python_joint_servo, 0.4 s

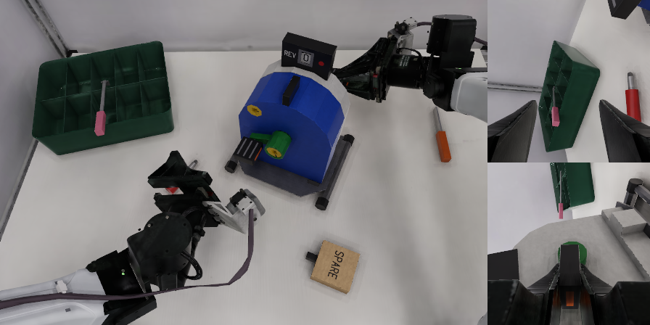R joints 2 123 85 5 -61 62, 487 -123 174, 39 89 -26, -10 -24 -97, 16. L joints -55 71 20 37 -44 58, 288 142 171, 97 -17 -17, -22 -34 -91, 60. Camera -3 6 703, 50 7 -86, 4 -100 -5
right.servo_j([0.040, 2.138, 1.485, 0.093, -1.057, 1.080])
right.gripper.move(0.016)
left.servo_j([-0.954, 1.245, 0.343, 0.648, -0.764, 1.021])
left.gripper.move(0.060)

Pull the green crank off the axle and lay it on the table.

right.gripper.move(0.004)
left.servo_j([-1.120, 1.525, 0.412, 0.996, -0.836, 1.098])
